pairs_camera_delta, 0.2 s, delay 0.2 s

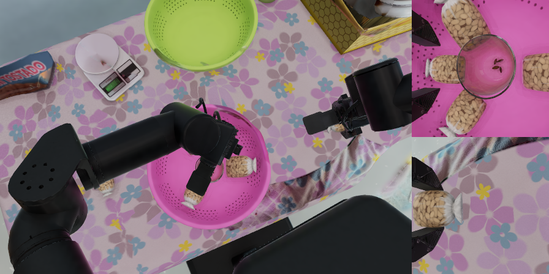R 401 -45 893, 23 11 97, -30 -94 17, 58. L 50 12 880, 11 -1 99, -89 -45 9, 66. Camera 951, 0 -18 -98

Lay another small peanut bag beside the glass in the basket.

R: position x=+0 y=-5 z=-25 rotation rx=+0.1 ry=-0.3 rz=-2.8 grip=-15 | L: position x=-5 y=-7 z=-24 rotation rx=+0.6 ry=-0.1 rz=+0.1 grip=-1
